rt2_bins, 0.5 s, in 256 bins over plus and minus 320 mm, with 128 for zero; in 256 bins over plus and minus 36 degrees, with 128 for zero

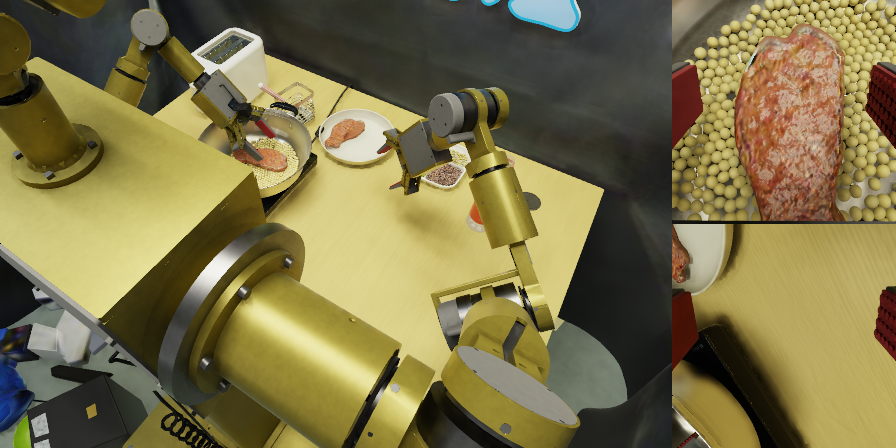R 543 -67 131, 16 52 -84, -48 -70 -52, 77. L 467 230 105, 17 -61 -77, -96 -27 1, 73. Camera -91 -343 863, 49 32 -81, 55 -84 0

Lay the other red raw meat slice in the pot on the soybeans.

0 128 128 128 128 128 128 14 133 126 138 129 129 141 7
